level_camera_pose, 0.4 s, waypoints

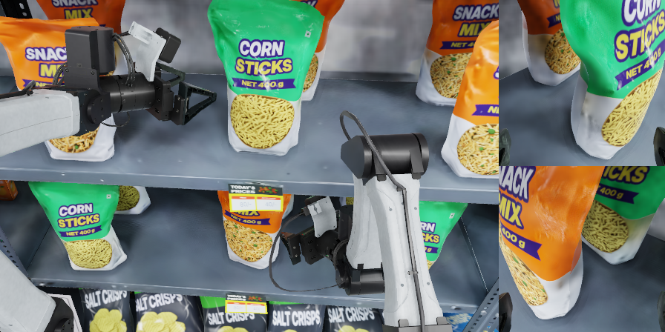R 117 758 636, -48 40 78, 85 -1 53, 98. L -99 405 657, 77 26 58, 62 -7 -78, 98. Camera 551, 0 67 74, 100 0 0
R529690409452540578585499553098 L475601414577526558562493422098

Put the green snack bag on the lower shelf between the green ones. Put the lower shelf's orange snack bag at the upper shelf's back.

R527690410449539577583501555098 L478598416583520553554498416098
